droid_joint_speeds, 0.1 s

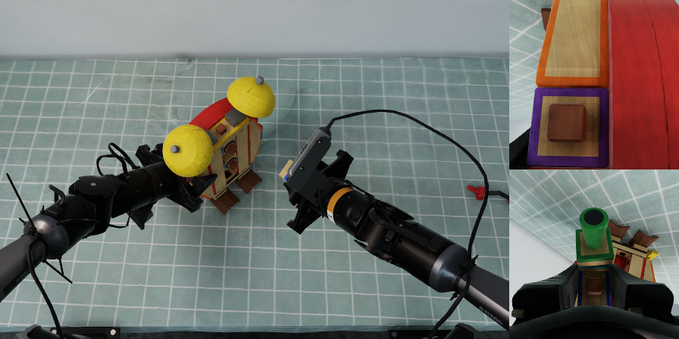R joints 41 77 -40 -27 12 7, 281 -71 156, 59 42 -69, -76 57 -30, 31. L joints -22 81 -36 -91 18 -75, 310 104 132, 54 -55 -64, 71 70 0, 61. Camera -7 -3 852, 40 0 -92, 1 -100 0

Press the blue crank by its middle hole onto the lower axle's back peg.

[0.23, 0.50, -0.20, -0.29, -0.14, 1.15, 1.00, 0.00, 0.00, 0.00, 0.00, 0.00, 0.00, 0.80]
